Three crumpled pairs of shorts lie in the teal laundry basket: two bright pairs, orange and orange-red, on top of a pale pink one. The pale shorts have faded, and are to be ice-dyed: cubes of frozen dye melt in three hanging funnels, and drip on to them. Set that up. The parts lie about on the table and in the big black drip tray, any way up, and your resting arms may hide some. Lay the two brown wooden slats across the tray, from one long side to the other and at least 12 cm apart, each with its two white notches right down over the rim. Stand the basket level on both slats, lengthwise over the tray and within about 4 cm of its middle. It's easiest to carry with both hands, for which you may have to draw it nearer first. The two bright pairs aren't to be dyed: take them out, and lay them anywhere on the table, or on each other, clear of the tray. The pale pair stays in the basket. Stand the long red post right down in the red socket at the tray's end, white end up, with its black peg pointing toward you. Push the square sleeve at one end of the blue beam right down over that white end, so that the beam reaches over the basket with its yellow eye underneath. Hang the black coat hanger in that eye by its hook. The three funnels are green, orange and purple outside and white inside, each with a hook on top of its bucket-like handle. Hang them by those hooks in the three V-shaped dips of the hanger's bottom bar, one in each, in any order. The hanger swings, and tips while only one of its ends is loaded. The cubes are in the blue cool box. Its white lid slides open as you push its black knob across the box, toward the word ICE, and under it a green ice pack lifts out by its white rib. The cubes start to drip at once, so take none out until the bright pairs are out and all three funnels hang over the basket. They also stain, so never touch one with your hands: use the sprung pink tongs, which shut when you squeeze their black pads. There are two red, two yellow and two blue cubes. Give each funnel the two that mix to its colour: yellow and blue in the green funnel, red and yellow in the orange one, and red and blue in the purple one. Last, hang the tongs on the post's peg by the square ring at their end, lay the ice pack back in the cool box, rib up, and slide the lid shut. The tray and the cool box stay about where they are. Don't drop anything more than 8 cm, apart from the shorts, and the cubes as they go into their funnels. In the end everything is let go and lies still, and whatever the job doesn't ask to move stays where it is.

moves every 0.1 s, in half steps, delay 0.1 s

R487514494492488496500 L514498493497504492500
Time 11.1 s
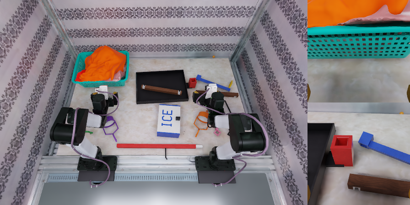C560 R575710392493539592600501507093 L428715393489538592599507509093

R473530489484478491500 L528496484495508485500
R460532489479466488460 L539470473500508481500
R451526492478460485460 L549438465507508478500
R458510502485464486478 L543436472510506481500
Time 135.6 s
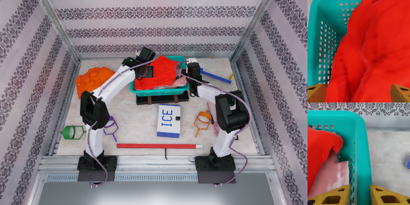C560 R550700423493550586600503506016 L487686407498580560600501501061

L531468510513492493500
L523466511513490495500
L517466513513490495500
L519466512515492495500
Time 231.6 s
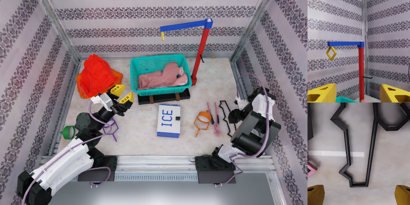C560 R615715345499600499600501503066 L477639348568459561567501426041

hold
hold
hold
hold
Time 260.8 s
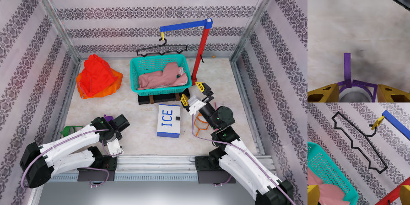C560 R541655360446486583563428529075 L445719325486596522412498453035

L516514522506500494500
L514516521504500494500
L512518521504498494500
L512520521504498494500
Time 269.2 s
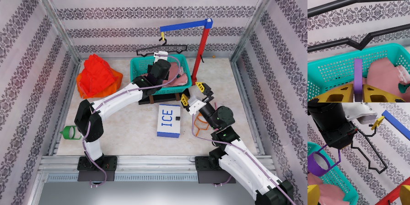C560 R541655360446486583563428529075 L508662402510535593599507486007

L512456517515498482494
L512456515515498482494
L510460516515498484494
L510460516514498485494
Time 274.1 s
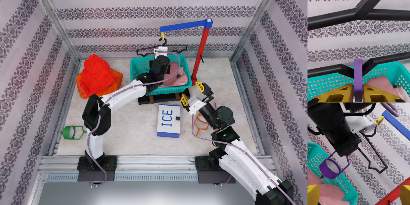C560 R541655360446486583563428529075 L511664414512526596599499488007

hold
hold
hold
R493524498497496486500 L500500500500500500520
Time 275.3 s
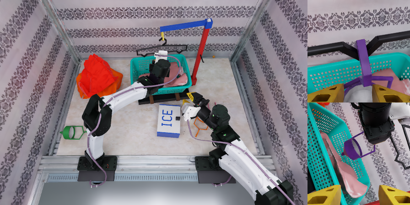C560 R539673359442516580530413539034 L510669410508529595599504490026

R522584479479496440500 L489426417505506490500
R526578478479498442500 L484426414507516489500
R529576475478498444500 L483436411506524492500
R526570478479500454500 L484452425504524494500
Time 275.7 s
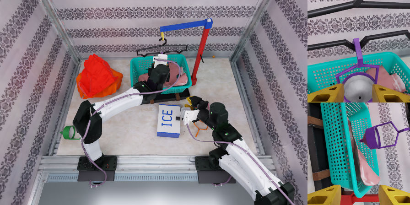C560 R542681357446534577507411544034 L508661398513525596599502486026

R525566474476500457500 L477446430507526491500
R520562474476498457500 L467448431509530490500
R518558472477498459500 L461454433508530493500
R517558471475498460500 L457446433509528490500
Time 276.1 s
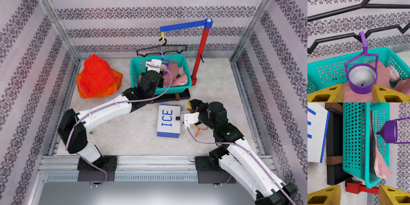C560 R544685354452547574492413549034 L502658388524524594597501476026

R516564469473498459500 L456442431512526487500
R516562469473498461500 L451454435511524488500
R516560467473498461500 L449456433511522488500
R514558463473498461500 L448456431512522487500
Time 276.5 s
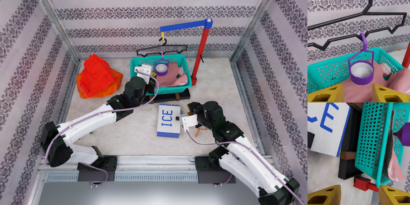C560 R544690351458559568478420556034 L495652378533518593594498466026

R513554466476498462500 L453460434512522487500
R514552463477498459500 L452462430514522486500
R516552460476496457500 L451464428516522486500
R516548462480496461500 L457472433515522488500
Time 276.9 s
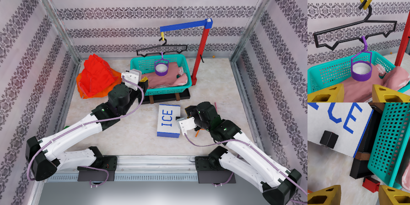C560 R542693347463569562466428560034 L488649370540512591592495460026

R518548462480496456500 L456470431519524487500
R521548457481494452500 L457470428522526486500
R521540463485496459500 L468478441519522489500
R527538463486498456500 L479472448520522491500
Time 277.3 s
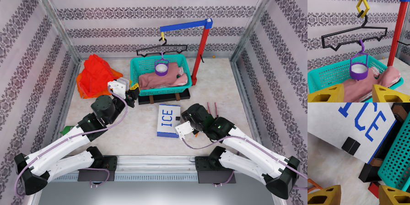C560 R540698343471578555450439561034 L480647360548502588588493453026

R530538460489496451500 L490468455520522491500
R531536455489492445500 L494480466515518495500
R535534454491490439500 L498482475511514496500
R546530456495490438500 L502484482508512497500
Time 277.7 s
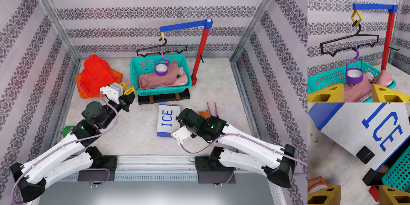C560 R538701337481584550435451558034 L477644356553494585584494447026

R553524458499490437500 L502490487506510498500
R567522461500490434500 L502492487504508499500
R576518462499490432500 L500492487503506497500
R586516467497494437500 L499492490503506497500
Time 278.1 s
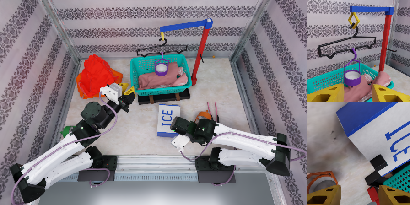C560 R539703331496587549419469549034 L477643355555492583583494444026

R590512472495498444500 L499494492
R587508477495500451500 L501496496
R578508481495500455500
R572506483496500459500
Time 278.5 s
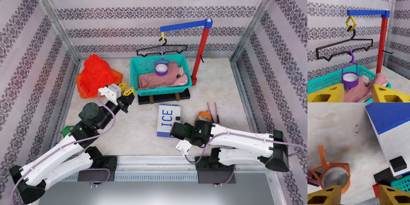C560 R545704328508588547414482547034 L477642354557491582582494443026

R569506484495500462500
R567506485495500463500
R566506483495500463500
R566506483495500463500
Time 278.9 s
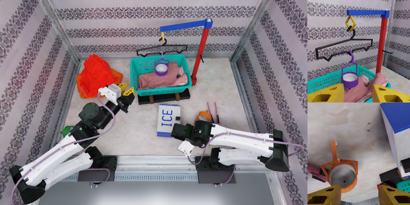C560 R548705327512588546413487548034 L477642354557491582582494442026

R564506484494500466500
R559506487495500468500
R555506489496500470500
R553504488496500472500
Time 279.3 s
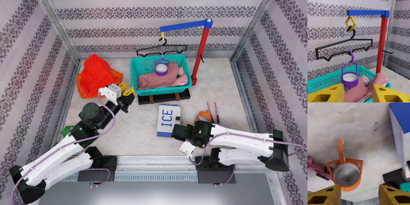C560 R550705326514588545412490547034 L477642354557491582582494442026

R551506488496500472500
R551506488496500472500
R548504491497500473500
R542506492498500477500
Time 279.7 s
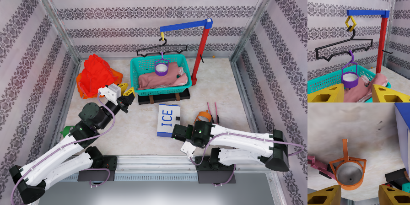C560 R552705326518588544412494547034 L477642354557491582582494442026

R533506492498500482500
R523504494499500485500
R513502495499500492500
R506502498
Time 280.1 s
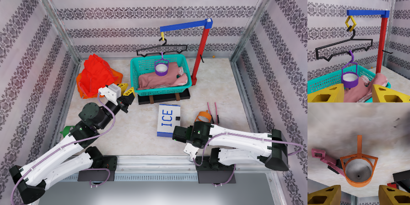C560 R556705325524586544412501547034 L477642354557491582582494442026

hold
hold
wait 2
R500518513501498502500
R502538525501498504500
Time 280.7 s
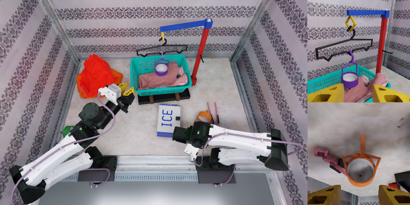C560 R557706325526586544412503547034 L477642354557491582582494442026

R505550532502498506500
R494550536505494509500
R484540538507490513500
R479536537507490514500
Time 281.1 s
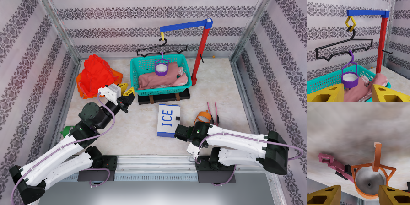C560 R562714327531586541414508550034 L477642354557491582582494442026

R475518532507490514500
R475516530507490514500
R477514530507492513500
R482518528506494511500
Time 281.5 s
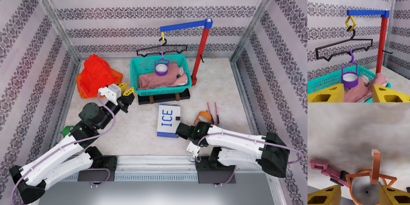C560 R562719330529586542413506549034 L477642354557491582582494442026

R481510524506492511500
R478508523506492511500
R481508524506494511500
R483512523506494511500
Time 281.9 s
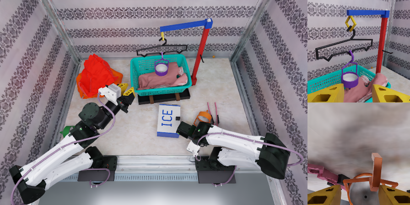C560 R563721331528586542413505548034 L477642354557491582582494442026

R483514523505494509500
R483510523505494509500
R480504522505494509500
R481502517505494509500
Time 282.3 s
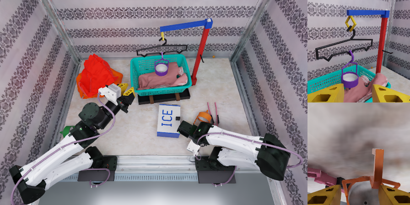C560 R563723332528586543413504548034 L477642354557491582582494442026

R480500516505494507500
R481500513505494507500
R481500513505496507500
R481498513505496507500
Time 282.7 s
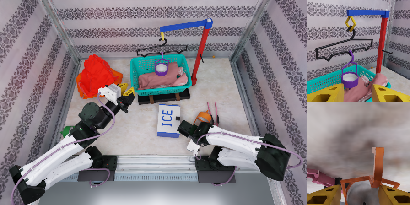C560 R563724333527586543412504548034 L477642354557491582582494442026

R485498512504496505500
R490500508
R493500505
hold
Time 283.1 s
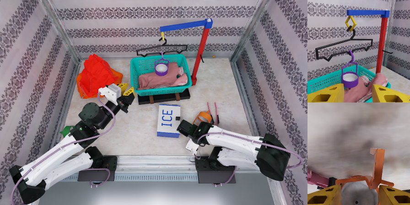C560 R561723334524586545411501546034 L477642354557491582582494443026

hold
hold
hold
hold
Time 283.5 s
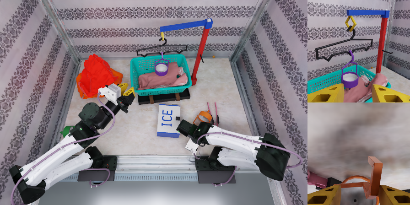C560 R561724334524586545411501546034 L477642354557491582582494442026

hold
R500500500500500500466
R500500500500500500466
R500500500500500500488
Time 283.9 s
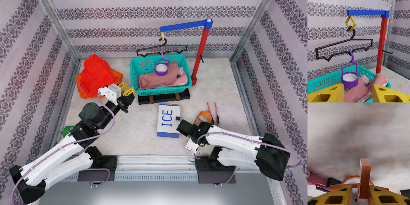C560 R561724334524586545411501546007 L477642354557491582582494443026

R500500500500500500494
R500500500500500500494
R500500500500500500494
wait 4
R512484492496500495494
R524468483492500488494
R524444483492502490494
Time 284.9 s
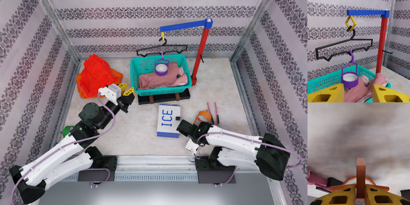C560 R562723333526586544411503546007 L477642354557491582582494443026

R515422488496502495494
R499416496501508508494
R493420498503514514494
R484438502508522523494
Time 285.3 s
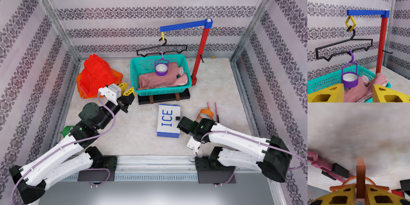C560 R561714334525586545411502546007 L477642354557491582582494443026

R474452505511528532494
R470474504512534538494
R464486506512538545494
R458490508513542548494
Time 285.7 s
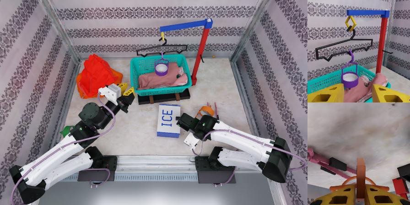C560 R558709335522586546418491556007 L477642354557491582582494443026

R452488513514542552494
R447480517512542553494
R443472518513540555494
R440456521511540555494
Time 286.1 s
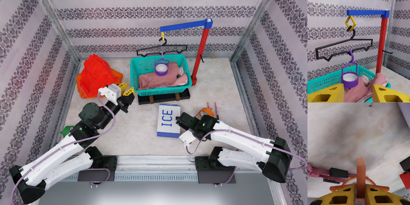C560 R555709336516587546432476569007 L477642354557491582582494443026

R437444525512540557494
R437432527512538557494
R440428528512538557494
R444420528512538557494
